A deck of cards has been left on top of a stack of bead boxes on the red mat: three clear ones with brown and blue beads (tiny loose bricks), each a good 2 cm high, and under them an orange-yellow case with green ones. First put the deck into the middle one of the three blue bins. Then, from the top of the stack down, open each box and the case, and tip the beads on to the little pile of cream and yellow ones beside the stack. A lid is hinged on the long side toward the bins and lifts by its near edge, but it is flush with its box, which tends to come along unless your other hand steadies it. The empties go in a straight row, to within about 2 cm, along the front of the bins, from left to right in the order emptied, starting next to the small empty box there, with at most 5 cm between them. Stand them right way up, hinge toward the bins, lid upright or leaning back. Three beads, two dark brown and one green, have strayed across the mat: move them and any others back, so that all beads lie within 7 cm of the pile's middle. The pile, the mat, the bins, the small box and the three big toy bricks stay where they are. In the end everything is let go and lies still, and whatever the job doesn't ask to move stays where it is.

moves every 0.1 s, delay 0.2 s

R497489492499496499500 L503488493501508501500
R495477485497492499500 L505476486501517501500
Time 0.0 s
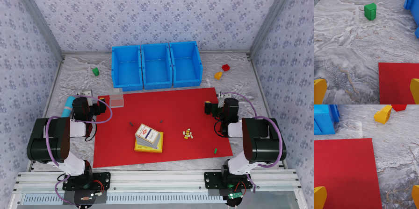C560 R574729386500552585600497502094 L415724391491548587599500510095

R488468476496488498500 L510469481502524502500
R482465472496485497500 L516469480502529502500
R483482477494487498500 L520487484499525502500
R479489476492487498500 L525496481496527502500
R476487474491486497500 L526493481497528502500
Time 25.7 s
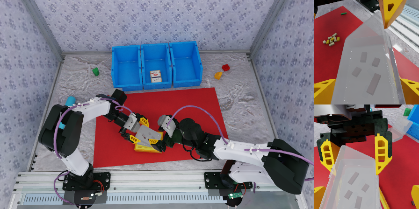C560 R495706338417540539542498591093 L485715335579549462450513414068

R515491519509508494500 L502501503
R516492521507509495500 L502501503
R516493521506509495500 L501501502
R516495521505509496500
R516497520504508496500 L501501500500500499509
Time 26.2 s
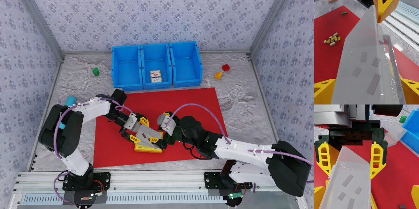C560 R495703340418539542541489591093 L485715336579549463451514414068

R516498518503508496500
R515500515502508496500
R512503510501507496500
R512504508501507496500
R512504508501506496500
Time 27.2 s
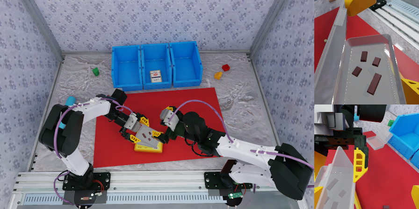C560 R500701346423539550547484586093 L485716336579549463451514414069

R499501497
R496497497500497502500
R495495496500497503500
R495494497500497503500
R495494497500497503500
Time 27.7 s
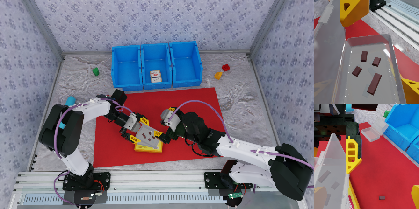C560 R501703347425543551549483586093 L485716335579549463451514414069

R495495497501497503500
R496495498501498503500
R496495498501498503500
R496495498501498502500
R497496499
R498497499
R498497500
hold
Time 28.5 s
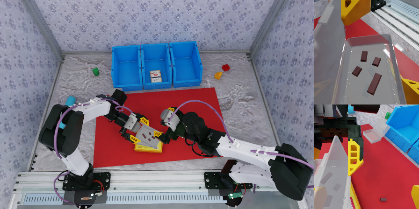C560 R500702346424541550548484586093 L485716335579549463451514414069

hold
hold
hold
L500499501500500500518
L500499501500500500518
L500499501500500500511
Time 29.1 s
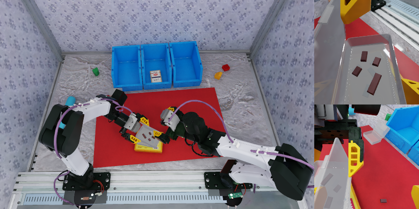C560 R500702346424541550548484586093 L485716335579549463451514414076

hold
hold
hold
L491498506
L483497511
L472490515498498502493
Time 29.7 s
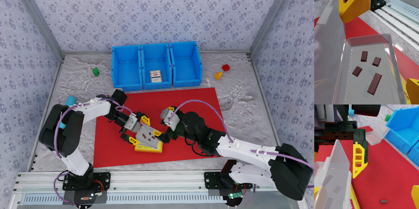C560 R500702346423541550548484586093 L485716335579549462450514414085

L464482517497496504493
L465477503495499509466
L469477488492502514470
L480483472491503518461
L487485465492502521475
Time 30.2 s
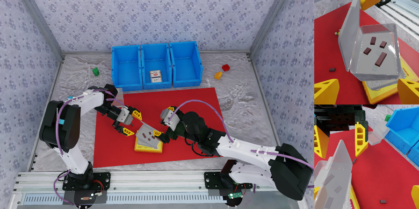C560 R500702346423541550548484586093 L476711343579551465453513412052

L502487464496501517483
L513491464496499512495
L518502469495497509500
L520510479497496506500
L517515491499495504500
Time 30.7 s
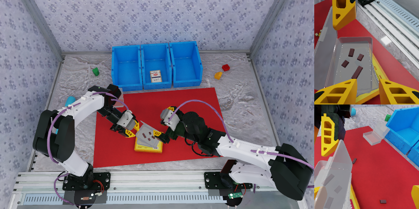C560 R500702346423541550548484586093 L479708330568560458447501415025

L513517497502495503500
L507514503503494502500
L502511505504495501500
L500505506504496501500
L498501506503497501500
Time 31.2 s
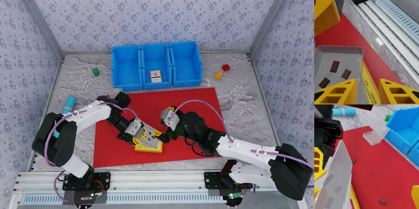C560 R500702346423541550548484586093 L484715326568560458449497414024

L497501504503498502500
L497500503502498502500
R506501507 L497500503502498502476
R511501515 L497500503502498502476
R513501520 L497500503502498502492
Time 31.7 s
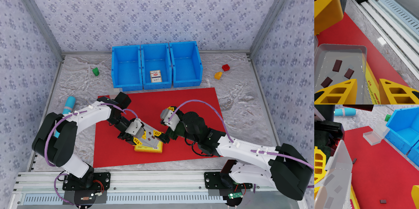C560 R500702347423541550548483586093 L484715326568561458449498414008

R511502518 L497500502502498502500
R506502507499496500500 L497500501
R503501498499495500500 L498500500
R507494482499495501500 L500492501
R515489470499496501500 L503483502
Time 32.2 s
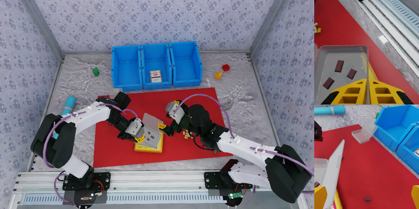C560 R505701354425540552550483585093 L484715327567562461450499413002

R515491473498497500500 L503484502
R526502477495501498500 L512475507495497501500
R534520481490503495500 L521469510491494503500
R541523481488505494500 L527466512488492504500
R546522486488506495500 L533472512484491506500
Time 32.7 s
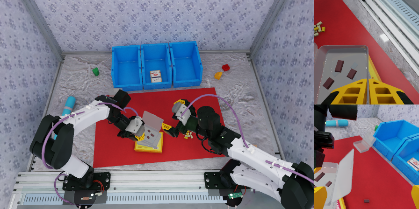C560 R513691349424534556552481583093 L487708331568564464455498411002

R545526490487505495500 L534483512480489508500
R543530494486504495500 L535489512480489509500
R540531495486503496500 L538491513480489509500
R537529496487501497500 L540491515481489508500
R533525497488500499500 L541493515482489507500
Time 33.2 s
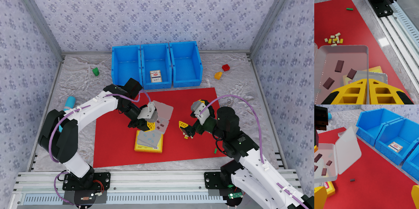C560 R531691351433538564564485575093 L499701337568563463466482408002

R531522499490499500500 L541496513482489508500
R528518501491498501500 L543498513483489508500
R526516504492498502500 L544498514484490507500
R525514507492498502500 L545501513484489507500
R525512509493499503500 L547502511484489507500
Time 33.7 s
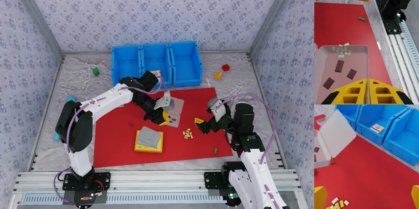C560 R549697356442545568572489568093 L514699343567562460481462409002

R524510510494499503500 L546504509485490507500
R524510511494500503500 L548506506485490507500
R523510511494501504500 L549508504485489507500
R521509510495501504500 L547509503485489506500
R522509512495502504500 L545509499485489506500
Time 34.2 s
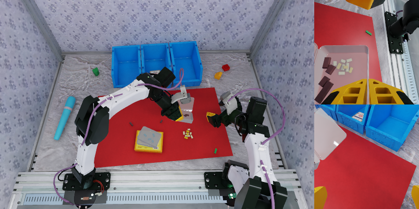C560 R564701364448550569578494563093 L530700346567562459498446416002

R524509516495503504500 L542509497486489505500
R521508515496503504500 L537508496488490504500
R523508517497504503500 L528506498480482509500
R524508519497504503500 L520504502471474515500
R524507520498504503500 L515503505470471516500
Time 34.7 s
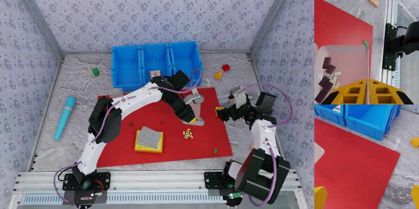C560 R576705372454554570583500555093 L542702344566561457522429433002

R515505512498502502500 L514503506462465521500
R504503504 L513504505456459525500
L512504504449454528500
R498503498 L512504504446452530500
R498503498 L512505504445450531500
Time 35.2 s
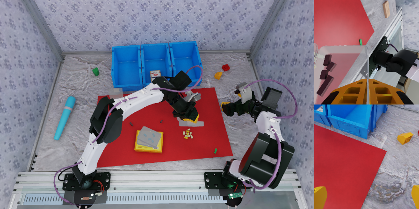C560 R582706377456555571585500553093 L542703346567561458565424494002

R498503498 L511505504444450532500
R498503498 L513510512454462521500
R498503498 L513514518465475510500
R498503498 L514517522475485501500
R498502498 L513515521482491496500
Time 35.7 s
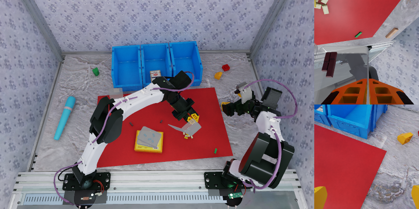C560 R582706377456555571585500553093 L543705347568560459570461560002

R498501498 L509510519484494492500
R497501498 L508506515485496490500
R498501498 L506507510485498489500
R498501498 L504510508486499490500
R499501498 L503510507486500489500
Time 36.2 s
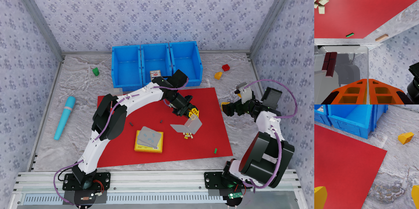C560 R582706377455555571585501553093 L543708353576550457560472575002

R499502498 L502508507486500486500
R499502498 L501507507486501485500
R499502499 L501505506490502488500
R499502499 L504498505494502489500
R499502499 L505498503497503491500
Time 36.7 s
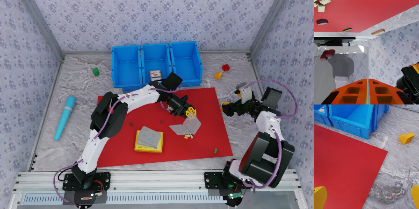C560 R582706376455555570585501553093 L542710355581537454555478581002

L504502500497503494500
L503503500498503495500
L502504500498503495500
L502506500498503496500
L501507500498502498500
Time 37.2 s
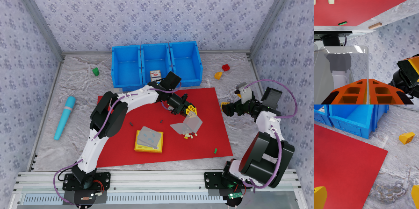C560 R581706376455555570585502553093 L543708355582532453555476580002

L500506501
hold
L500498501
L500498501
L500498501
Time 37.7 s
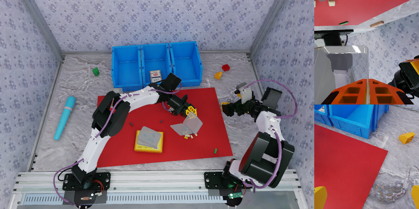C560 R581706376455555570585502553093 L543711355582530451556478580002

hold
L500498501
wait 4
L501484496508502501500
L501470492516504502500
L501471492515504503500
L498474489519505504500
L497478483521507506500
L497482482536516495500
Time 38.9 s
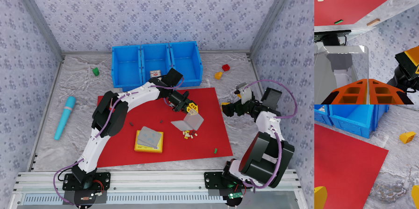C560 R581707376455555570585502553093 L544705357581535453557467575002

L498483484550525482500
L496489487559531472500
L496490491564535467500
L497488491567537463500
L498487491569539462500
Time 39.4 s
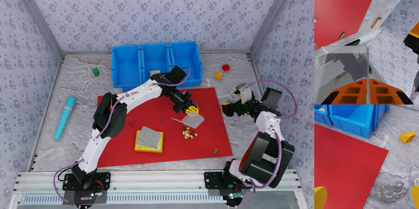C560 R581707376455555570585502553093 L544703355577543453560427532001

L498486492570539461500
L499486492570540460500
L484487495556529472500
L470490498543519483500
L463491500530509491500
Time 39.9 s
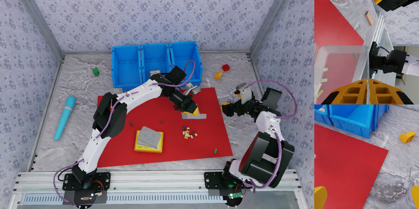C560 R581707376455555570585502553093 L544702354576544452516416449002

L458489506525504495500
L455491512522502497500
L459493511520501498500
L458496509518501499500
L456498506518501500500
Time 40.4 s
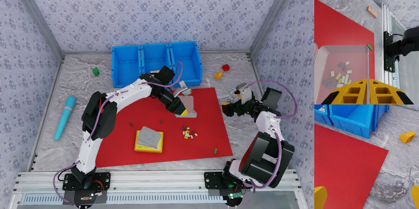C560 R581707376455555570585502553093 L530702356576550459506432427002

L459497505516501500500
L457496507517501500500
L456497508518501500500
L459498506516501501500
L459500507517501501500
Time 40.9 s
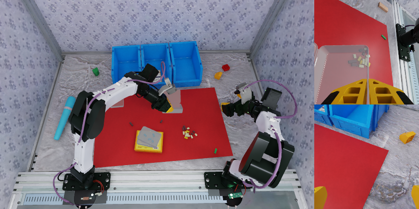C560 R581707376455555570585502553093 L514704362578554469506444417002

L458502508517501502500
L461503505516501502500
L460504508516501502500
L460506508517502501500
L463505507516502501500
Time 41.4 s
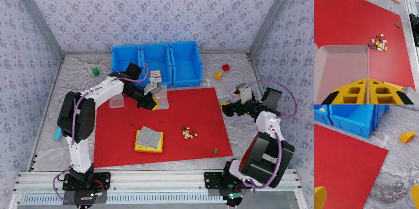C560 R581707376455555570585502553093 L499708368578558479507458410002

L462509507516501502500
L464511509518502501500
L468510508518502501500
L470514511519502501500
L472518512519502501500
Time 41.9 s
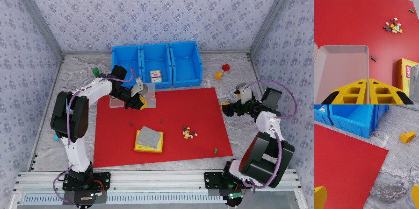C560 R581707376455555570585502553093 L483715373579561489508471405002

L475519510518502501500
L479525510520501502500
L482531509521501502500
L488530507516501502500
L491524509512501502500
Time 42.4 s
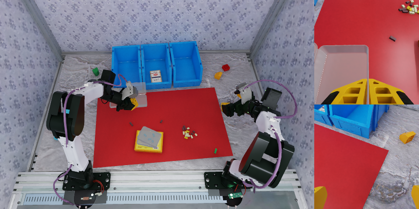C560 R581707376455555570585502553093 L475724376579561498508487401002

L495517509508500502500
L496517503504500502500
L497514498502500502500
L497513496
R487501492501498501500 L497513495
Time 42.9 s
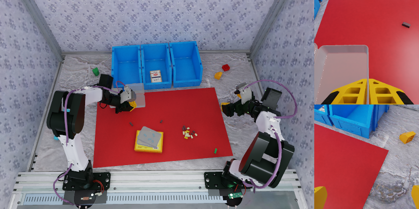C560 R581707376455555570585502553093 L474728379580560505508497400002

R475502484501496502500 L497513495
R467500480502494502500 L497513494
R463491480505492501500 L497514494499500503500
R463490480505492501500 L497515494499500503500
R464492480504493502500 L497515494498500503500
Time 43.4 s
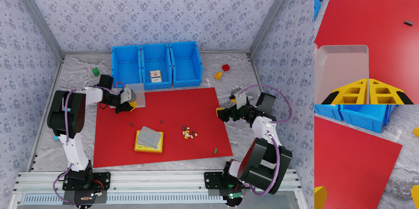C560 R573710370450555567582505557093 L474729380580560505507499400002

R464494478503493503500 L497514494498499503522
R464495478503493503500 L497512493498499503522
R466495478503494502500 L497511494499499503516
R466495478503494502500 L497506493498499503500
R467495479503494502500 L497500494498499503500
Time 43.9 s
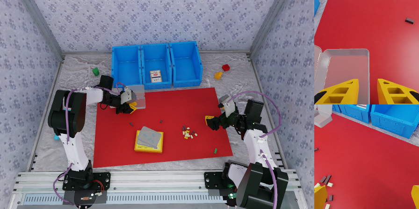C560 R557709360441552561574506567093 L474730380580560505507499400021

R468496480502495503500 L497495494
R468496480502496503500 L496481495
R468496481503496503500 L494467495
R469494483504497502500 L493456496
R469493485504498503500 L496451487504505499517
